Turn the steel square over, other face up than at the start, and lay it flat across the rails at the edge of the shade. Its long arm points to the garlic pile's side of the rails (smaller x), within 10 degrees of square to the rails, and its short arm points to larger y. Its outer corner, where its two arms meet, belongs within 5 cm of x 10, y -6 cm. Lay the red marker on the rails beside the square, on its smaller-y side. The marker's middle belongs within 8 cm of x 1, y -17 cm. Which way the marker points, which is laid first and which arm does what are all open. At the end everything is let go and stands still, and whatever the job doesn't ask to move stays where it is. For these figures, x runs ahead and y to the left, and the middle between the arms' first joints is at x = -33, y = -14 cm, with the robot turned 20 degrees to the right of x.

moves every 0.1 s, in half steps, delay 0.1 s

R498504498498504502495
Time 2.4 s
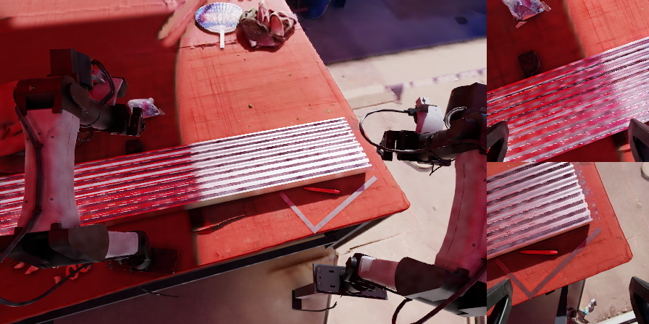C560 R597635338502589547600502492098 L422634354506589546600498491098

R496508497495508503495
R489524490489520506487
R480542485483528507490
R473560478478536509486
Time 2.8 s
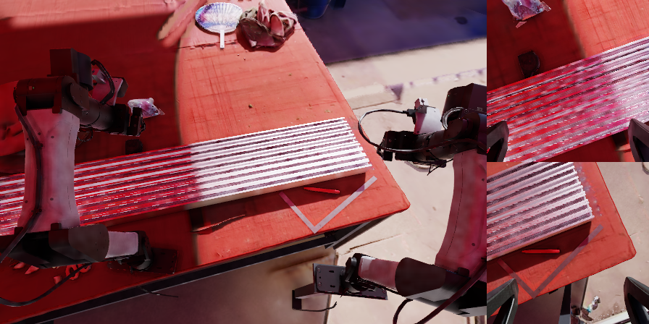C560 R597636338501589545599504489089 L422634354506589546600498491098

R472566471478542509491
R484544475487536506495
R484540475491536503492
R478546474493536503492
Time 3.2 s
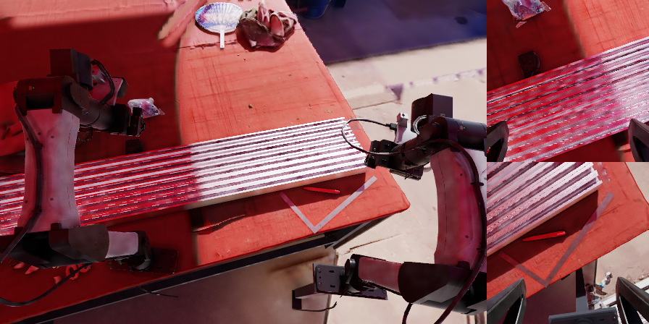C560 R591648334502596529596507472074 L422634354506589546600498491098

R477546478493532503500
R477550478493534503492
R475556478493534503492
R473558476491534503495
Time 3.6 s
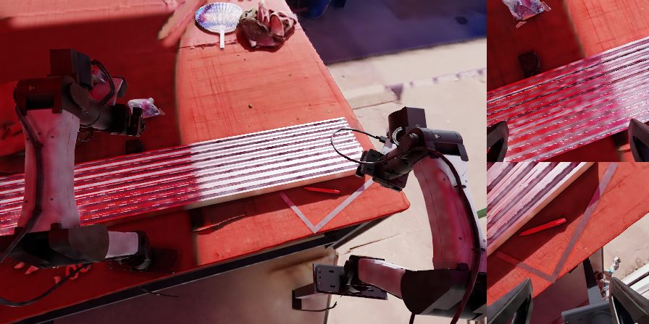C560 R586658329503598521591506458063 L422634354506589546600498491098

R475560478491534503492
R475562480493534503492
R475560478493532503500
R475562478493532503492
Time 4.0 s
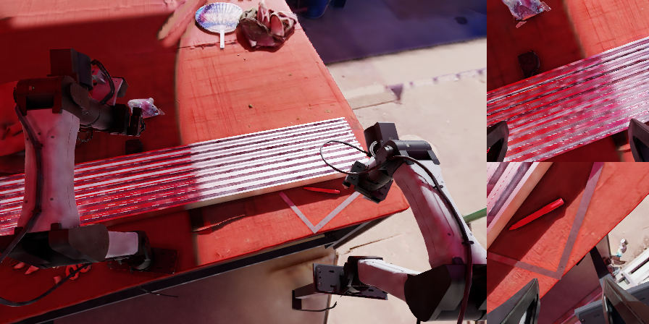C560 R581669326503599513585504447053 L422634354506589546600498491098

R473564480493532505493
R475564480493532505500
R473566480493530505500
R471570481491528507500
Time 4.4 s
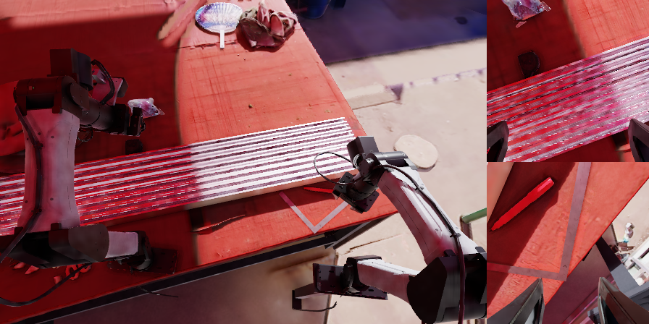C560 R577682321503600506575502434046 L422634354506589546600498491098

R471568481489526506500
R478548486491520507500
R483540491495516505500
R486536496499510504500
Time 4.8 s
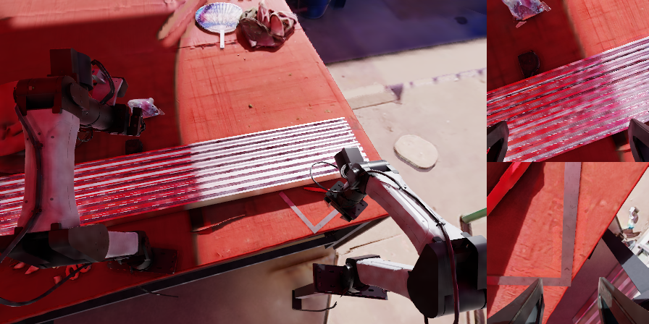C560 R574692318501600500567499426046 L422634354506589546600498491098

R487538494497508504500
R487532492496506501500
R488526496
R490522496
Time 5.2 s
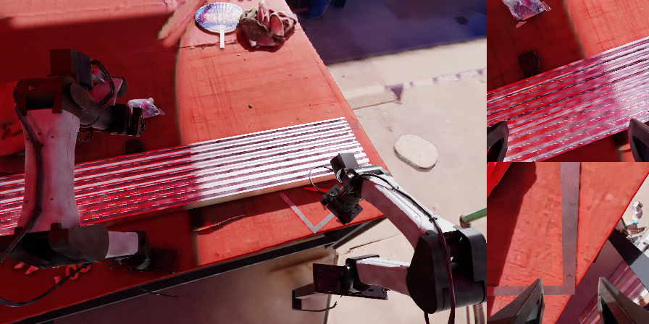C560 R573698318500600499564499423046 L422634354506589546600498491098

R492520497
R490520496500502502500
R490520496
R490516496
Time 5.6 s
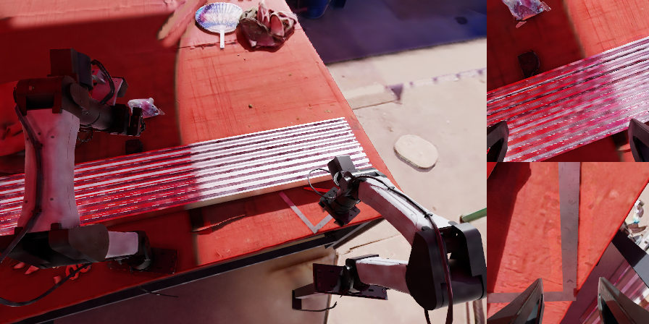C560 R572701317500600499563499422046 L422634354506589546600498491098

R492510499
R494506501
R494504501
R494504501
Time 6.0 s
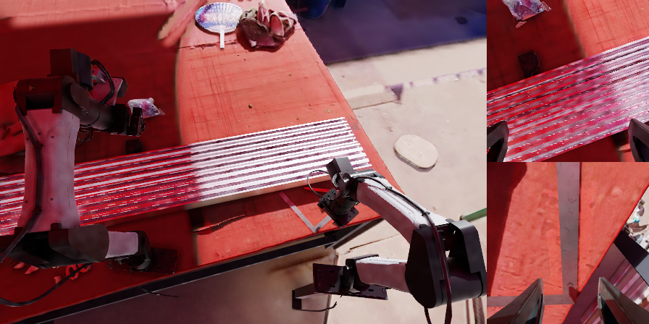C560 R571703317500600499562499422046 L422634354506589546600498491098

R494504499
R494502499
R494502501
R494502501
R494502501
R494502501
R494502501
R494502501
R496502501
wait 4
R500506498
R501512496
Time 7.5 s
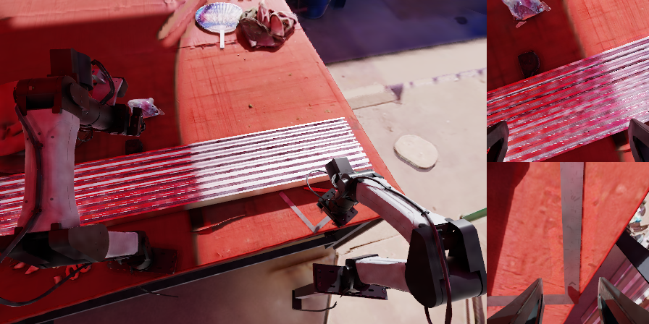C560 R571703317499600499562500422046 L422634354506589546600498491098

R503512494
R503514494
R503514496
R503512494
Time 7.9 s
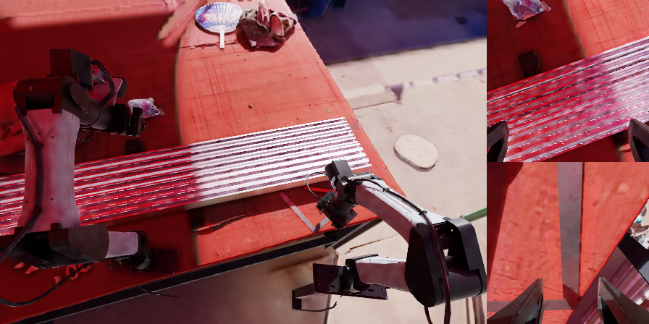C560 R571705316499600499562500422046 L422634354506589546600498491098

R503512496
R502514498
R502512500
R502512498
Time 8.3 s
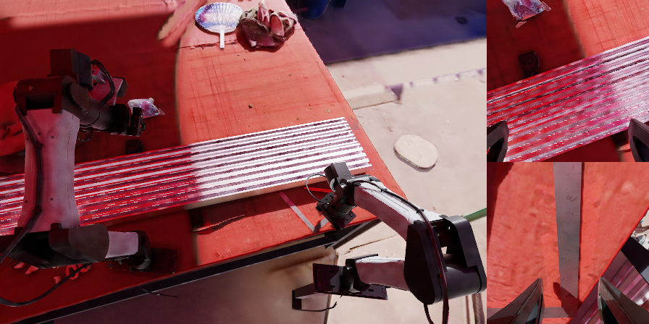C560 R571708316499600499562500422046 L422634354506589546600498491098

R502510500
R502510498
R502510498
R502508498
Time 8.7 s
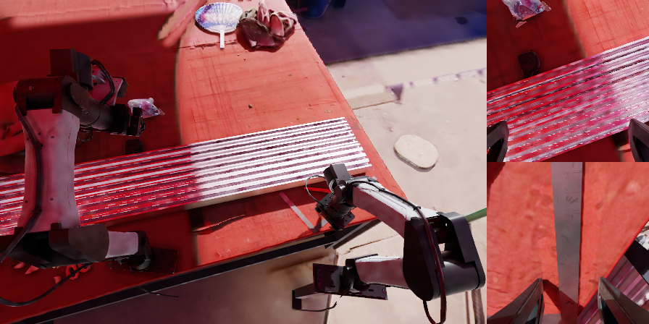C560 R571710316499600499562500422046 L422634354506589546600498491098

R502508500
R502508500
R502510500
R500500500
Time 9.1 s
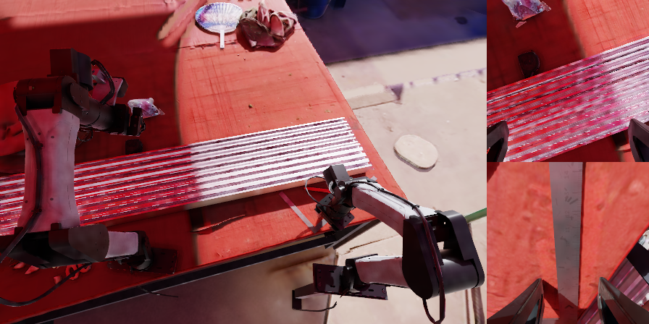C560 R571711316499600499562500422046 L422634354506589546600498491098

hold
R500498500
hold
R500498500500500500460
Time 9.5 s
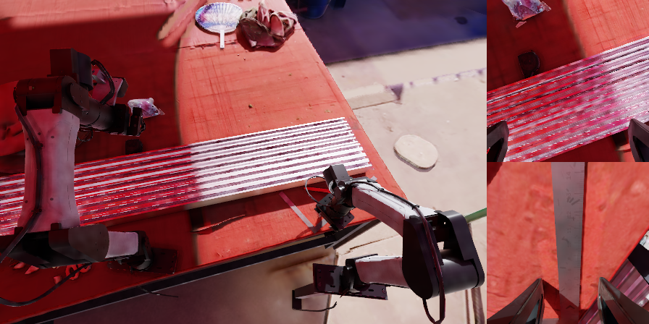C560 R571711316499600499562500422046 L422634354506589546600498491098

R500500500500500500460
R500500500500500500477
R500502500500500500485
R500502500500500500485
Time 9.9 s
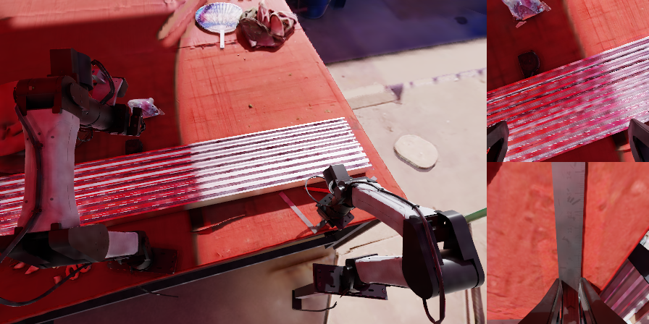C560 R571711316499600499562500422016 L422634354506589546600498491098

R500500498500500500485
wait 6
R505476495503500496490
R507454493505500491490
R513426496512500488490
R517408511523500483490
R518394525529500482490
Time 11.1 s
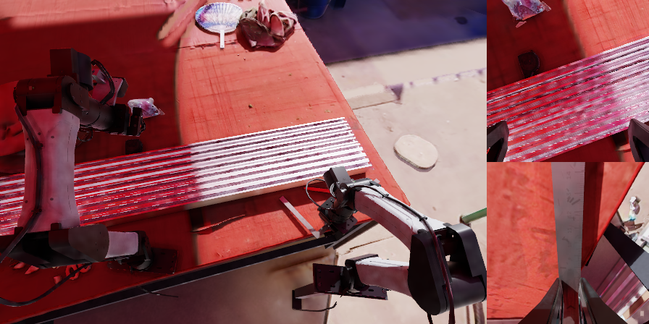C560 R571707311501600496563496422016 L422634354506589546600498491098

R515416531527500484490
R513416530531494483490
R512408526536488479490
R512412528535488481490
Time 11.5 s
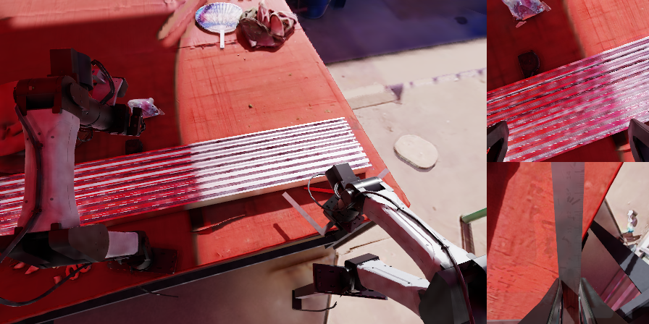C560 R572694311508599507566500425012 L422634354506589546600498491098

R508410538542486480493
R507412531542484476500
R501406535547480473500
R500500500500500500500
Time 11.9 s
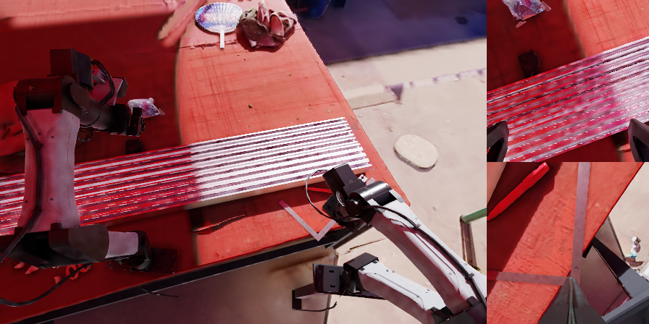C560 R571685313513597522574506432000 L422634354506589546600498491098

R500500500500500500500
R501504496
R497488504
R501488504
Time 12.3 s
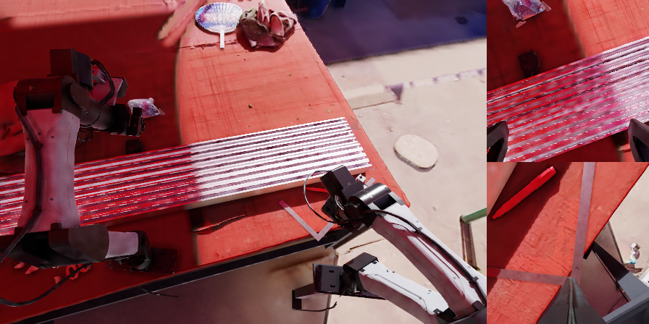C560 R571683313514595526576506436000 L422634354506589546600498491098

R501488504
R502492502500502502540
R500494502497504504540
R497512495486508510527
R493528491477512515500
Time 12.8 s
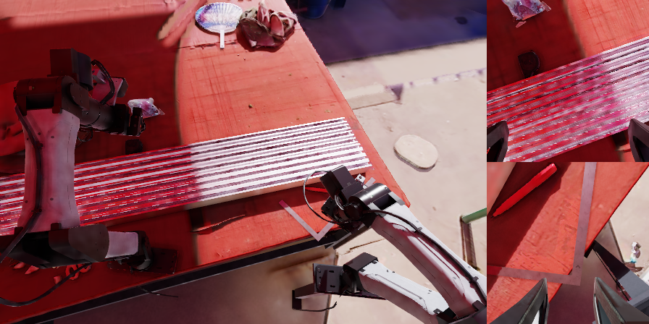C560 R570684312513596524576506436040 L422634354506589546600498491098

R492550485471514520500
R489558482473512520500
R487554482475510518500
R488544488484506514500
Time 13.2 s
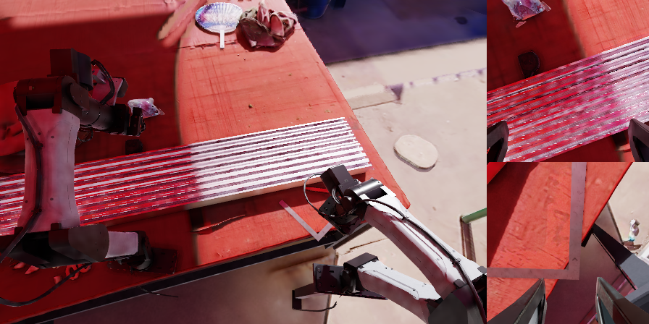C560 R569692310507599509571502429043 L422634354506589546600498491098

R493536495490504511500
R496528497493504507500
R500522498495504505500
R502518500
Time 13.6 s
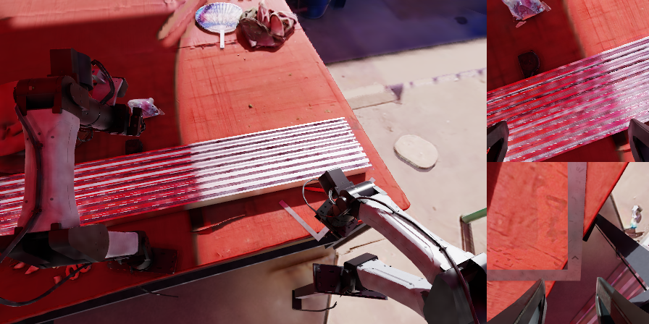C560 R567698308502600503569501428043 L422634354506589546600498491098

R502516500498502502500
R502514502496502501500
R504516503
R504514503
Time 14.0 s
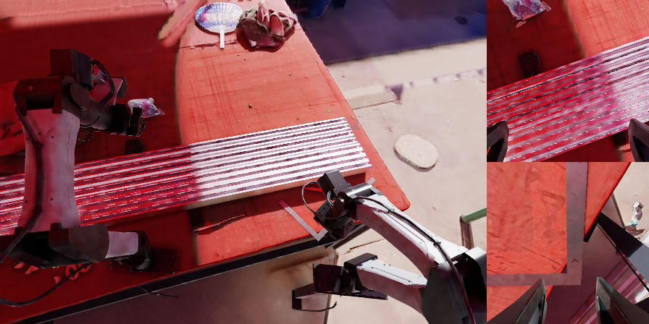C560 R567701307500600501569501427043 L422634354506589546600498491098

R504508503
R504502503
R503500505
R505498505
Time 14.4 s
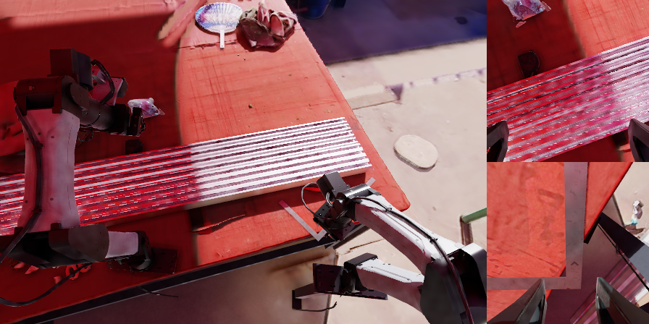C560 R567703307500600500569500427043 L422634354506589546600498491098

R503498507
R503498507
R503498507
R505498507
R503498507
R503498507
R503496507
R503496507
R503496507
R503496507
R503496507
R501496504
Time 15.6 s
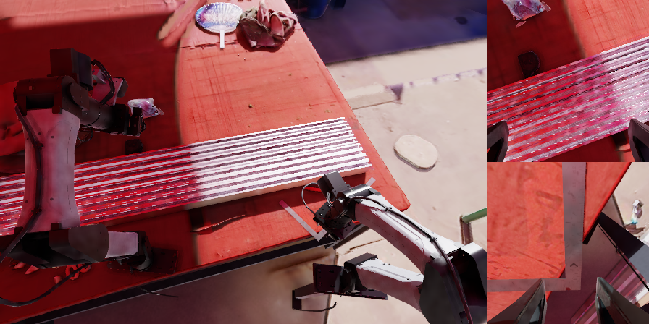C560 R567704307500600500568500427043 L422634354506589546600498491098

R499496504
R499496504
R499496504
R499496504
R499496504
R499496504
R499496504
R499496504
R499496504
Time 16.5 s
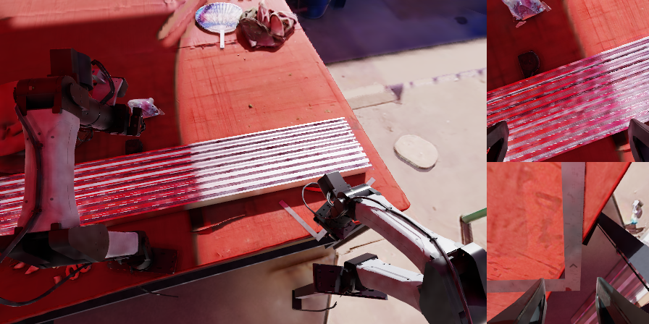C560 R567704307500600500568500427043 L422634354506589546600498491098

R501502504500500502500
R503508505
R502510502
R502514500
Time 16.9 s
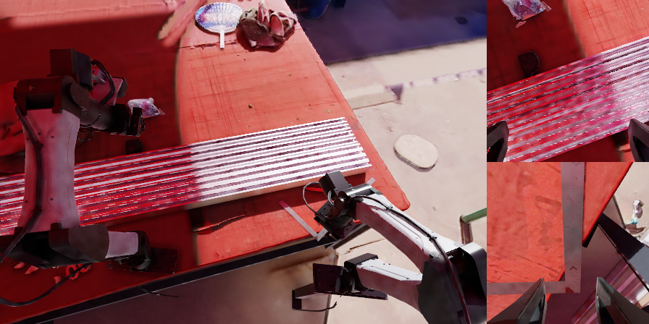C560 R568704308500600500568500426043 L422634354506589546600498491098

R505520497498502500500
R505522493
R506526485
R504528484
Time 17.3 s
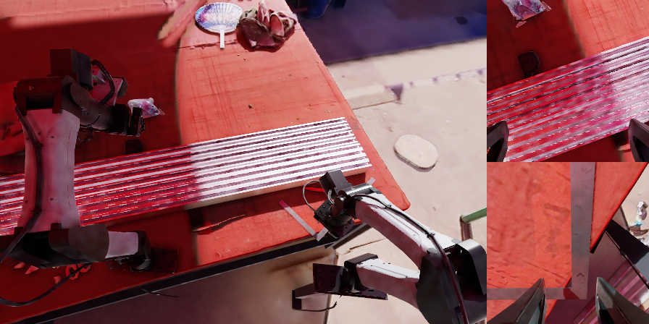C560 R568705310499600502568502426043 L422634354506589546600498491098

R504526484
R504522484
R504520484
R504520484
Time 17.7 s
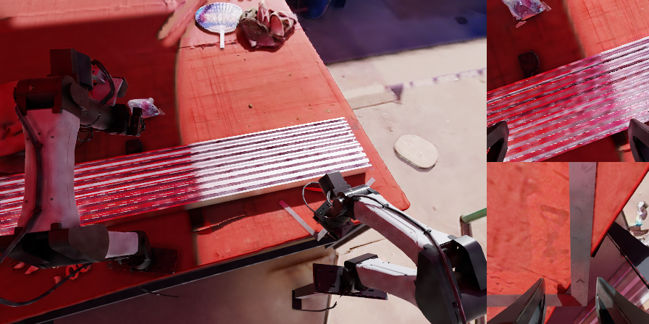C560 R568707310499600502567502426043 L422634354506589546600498491098

R504520484
R504520484
R504520484
R504520484
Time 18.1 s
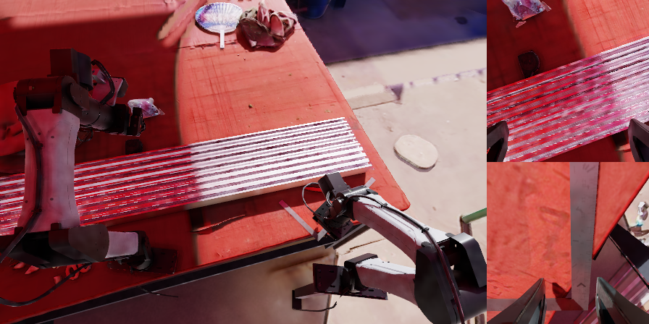C560 R568708310499600502567502426043 L422634354506589546600498491098

R504520484
R504520484
R504520484
R504520484
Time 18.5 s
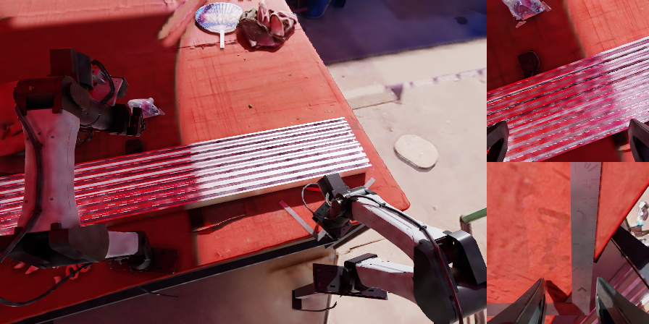C560 R568710310499600502567502426043 L422634354506589546600498491098

R504520484
R505518483
R505514483
R504512484
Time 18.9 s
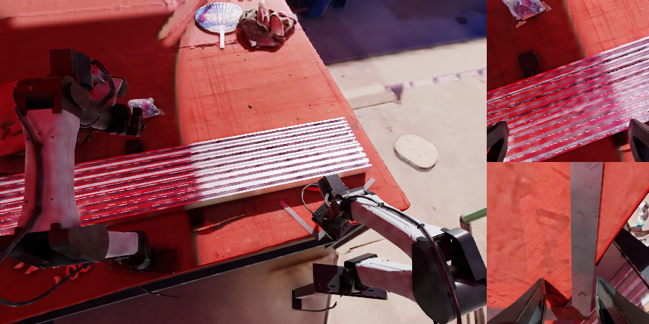C560 R568711310499600502567502426043 L422634354506589546600498491098

R504512484
R504512484
R504512484
R504512484
R504512484
R500500500500500500500
hold
R500498500
R500496500
R500494500
R500492498
R500490500
R500490502
R502492498502500502500
R503494494503500505500
R504496488503500507500
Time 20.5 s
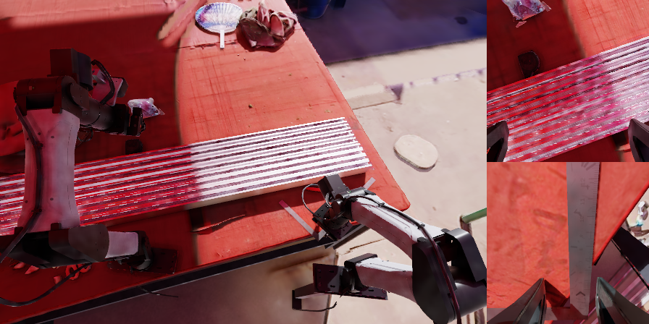C560 R568710309499600502567502426043 L422634354506589546600498491098

R503500480503498507500
R502500484
R500500490
R499500494498500502467
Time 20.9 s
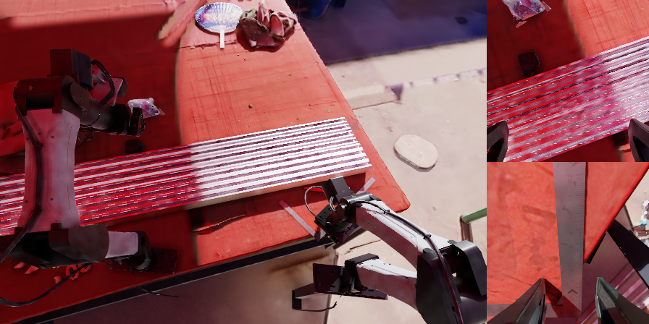C560 R569710308496600504567505426043 L422634354506589546600498491098

R499500494498500502467
R499498494498500500484
R499498496498500500495
R499498496498500500495
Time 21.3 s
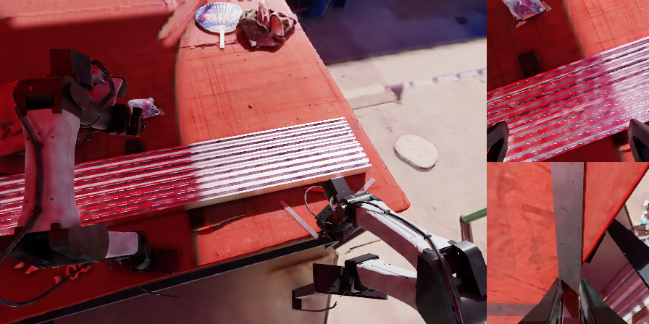C560 R569710308496600503567505426016 L422634354506589546600498491098

R498498498500500500495
R498498498500500500504
R499498496
R499498496
R499498496
R499498496
R499498496
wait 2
R501498496500500500500
R501498494500498500500
R500500490500492500500
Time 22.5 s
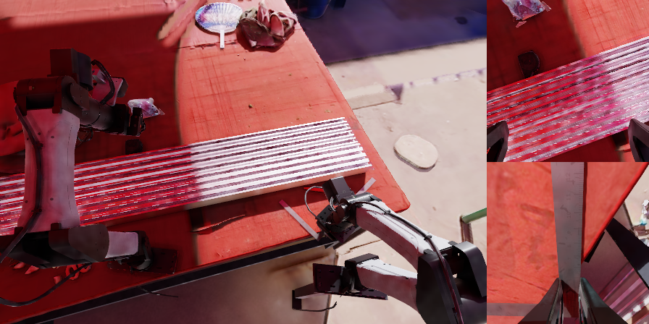C560 R569710307496600503567505426016 L422634354506589546600498491098

R500502484500490500500
R501502478500484500500
R500502476500480500500
R497502477500478500500
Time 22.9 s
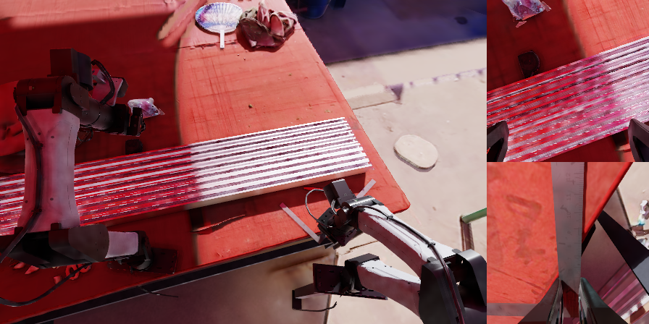C560 R569710305496600503569505428016 L422634354506589546600498491098

R497500479500480500500
R499500484500482500500
R498500486500482500500
R499502484500482500500
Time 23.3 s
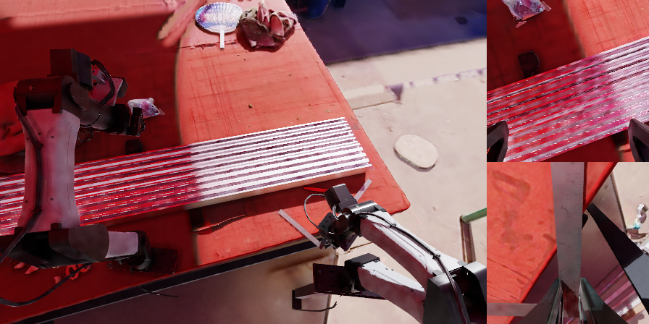C560 R569710301496600503574505433016 L422634354506589546600498491098

R498502488500486500500
R498502490500488500500
R497502491500490500500
R499500494500490500500
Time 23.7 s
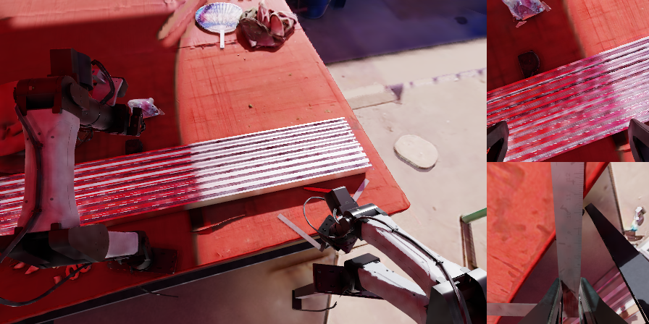C560 R569710299496600503577505436016 L422634354506589546600498491098

R498500498500492500500
R498500500500494500500
hold
hold
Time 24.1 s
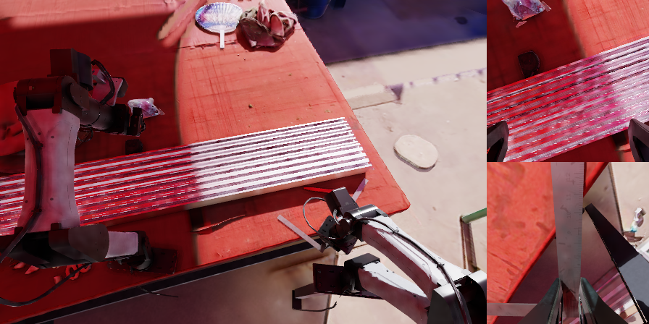C560 R569710299496600503578505437016 L422634354506589546600498491098

hold
R498502498500494500519
R498502498500494500519
R498504498498496500512
R501506496
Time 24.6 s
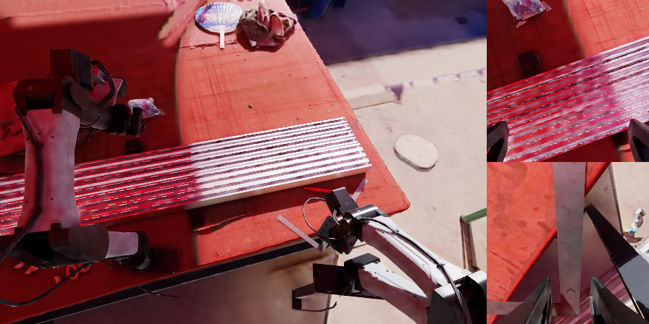C560 R569710299496600503578505438034 L422634354506589546600498491098

R501510496494498497500
R501514494493500495500
R501514496495500495500
R500512500497502493500
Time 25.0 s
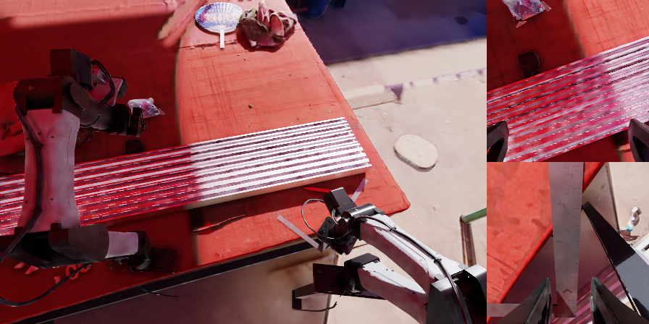C560 R569711298497600500579503439034 L422634354506589546600498491098

R502510500
R504508501499504496500
R505506505503504496466
R505504505503504496466
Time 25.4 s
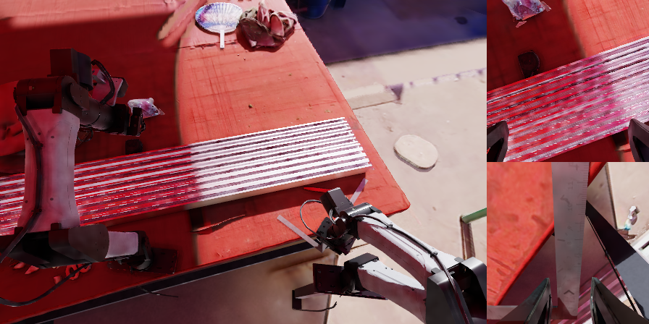C560 R569712298497600498580501440025 L422634354506589546600498491098

R506504503501504496485
R506504503501504496485
R506504503501504496485
R506502503
R506502503
R506502503
R506502503
R506502503
R506502503
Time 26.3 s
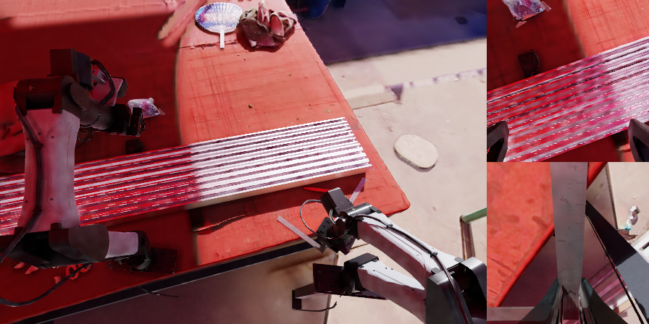C560 R569712298497600499579501439016 L422634354506589546600498491098

R506502503
R506502503
R506502503
R506496503505502495490
R506490503507502491490
R508474503514502486490
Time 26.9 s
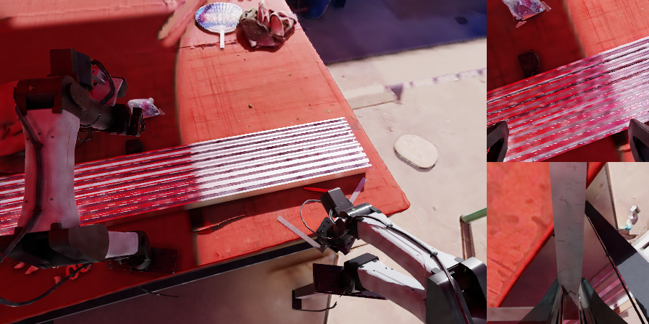C560 R569712298498600499579501439016 L422634354506589546600498491098

R507460505521502485490
R504446511527504482490
R501436522533504481490
R499418534539500484490
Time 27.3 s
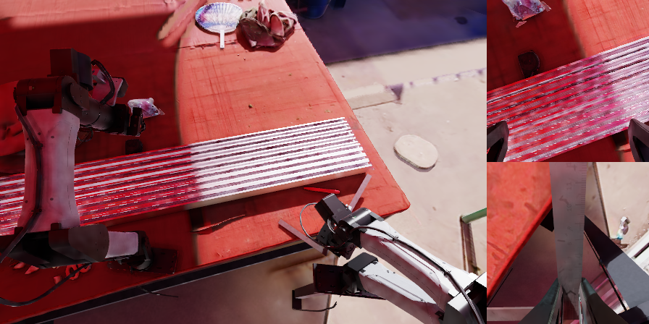C560 R570709295506600504581498441016 L422634354506589546600498491098

R500404538543496486490
R498408540540494490490
R493408545544490491490
R491406547545486487490
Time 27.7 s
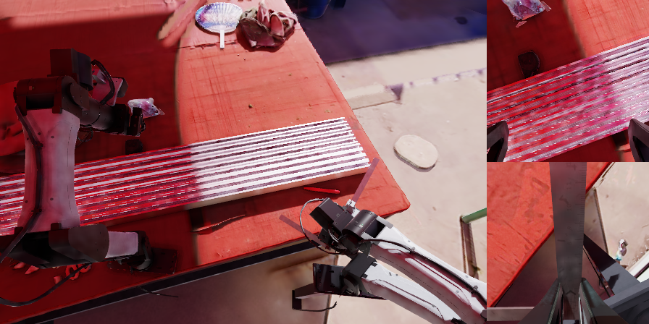C560 R570697298514597520584499445016 L422634354506589546600498491098

R492426539536490491490
R489424543540488490490
R489420545543484486490
R480410553549478485490
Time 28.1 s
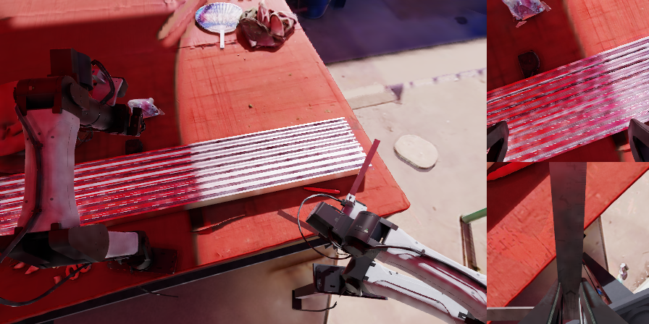C560 R568686302518590539589501455016 L422634354506589546600498491098

R477408559551478486490
R477412559551476484490
R474414561550474479490
R470414562550472479490
